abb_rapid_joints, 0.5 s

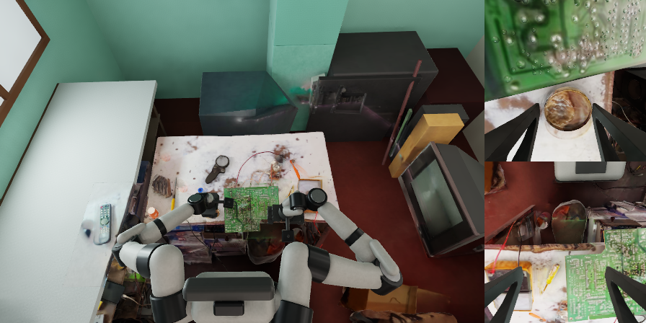R joints -3 73 -5 -141 -24 -50 -91, 313 -180 160, 2 1 -100, 2 100 1, 89. L joints -30 42 -55 -106 -25 41 -65, 415 118 16, -2 -14 -99, -100 6 1, 56. Camera -83 -45 1239, 53 2 -85, 0 -100 -3
T_ROB_R: MoveAbsJ [-3.1,73.3,-5.3,-141.4,-24.0,-50.2,-91.0], vmax, fine, tool0;
T_ROB_R: g_MoveTo 89.0;
T_ROB_L: MoveAbsJ [-29.8,42.3,-55.4,-105.9,-24.7,40.7,-64.8], vmax, fine, tool0;
T_ROB_L: g_MoveTo 56.3;

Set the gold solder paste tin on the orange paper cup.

T_ROB_L: MoveAbsJ [-30.2,42.8,-55.4,-106.6,-24.4,40.9,-65.2], vmax, fine, tool0;
T_ROB_L: g_MoveTo 7.0;
